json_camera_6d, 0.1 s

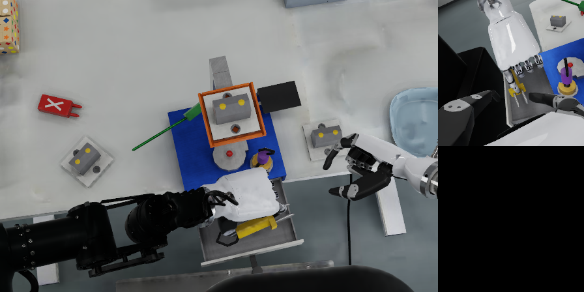R 176 51 1005, -88 37 31, -12 -79 61, 40, tips -15 114 193, -15 180 201, -26 128 150, -48 134 144, -69 139 137. L 63 134 1102, 20 64 74, 91 -40 10, 69, tips 57 111 194, 58 200 201, 60 135 146, 80 139 136, 101 145 128. Camera 1181, 0 -29 -96
{"right": {"position": [0.176, 0.051, 1.005], "rotation": [-0.469, -0.497, -0.730, -0.115, -0.785, 0.608], "gripper": 0.040, "thumb": [-0.015, 0.114, 0.193], "index": [-0.015, 0.180, 0.201], "middle": [-0.026, 0.128, 0.150], "ring": [-0.048, 0.134, 0.144], "little": [-0.069, 0.139, 0.137]}, "left": {"position": [0.063, 0.134, 1.102], "rotation": [-0.360, -0.657, 0.663, 0.912, -0.396, 0.102], "gripper": 0.069, "thumb": [0.057, 0.111, 0.194], "index": [0.058, 0.200, 0.201], "middle": [0.060, 0.135, 0.146], "ring": [0.080, 0.139, 0.136], "little": [0.101, 0.145, 0.128]}}

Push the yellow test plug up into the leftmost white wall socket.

{"right": {"position": [0.177, 0.058, 1.007], "rotation": [-0.428, -0.568, -0.703, -0.078, -0.751, 0.655], "gripper": 0.039, "thumb": [-0.015, 0.114, 0.193], "index": [-0.015, 0.180, 0.201], "middle": [-0.026, 0.128, 0.150], "ring": [-0.048, 0.134, 0.144], "little": [-0.069, 0.139, 0.137]}, "left": {"position": [0.071, 0.130, 1.090], "rotation": [-0.413, -0.604, 0.682, 0.877, -0.465, 0.119], "gripper": 0.051, "thumb": [0.057, 0.111, 0.194], "index": [0.058, 0.200, 0.201], "middle": [0.060, 0.136, 0.146], "ring": [0.080, 0.139, 0.136], "little": [0.101, 0.145, 0.128]}}
